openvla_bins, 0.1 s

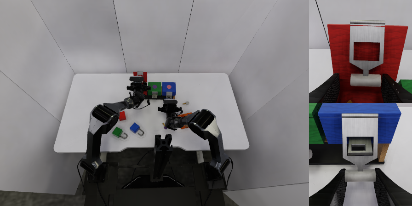R 94 -2 1087, -1 -53 85, 100 1 2, 34. L -98 -132 1074, -3 -53 85, 100 0 3, 51. Camera 1003, 2 -50 -86

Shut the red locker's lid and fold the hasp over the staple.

128 124 134 128 128 128 0 128 128 128 128 128 128 132
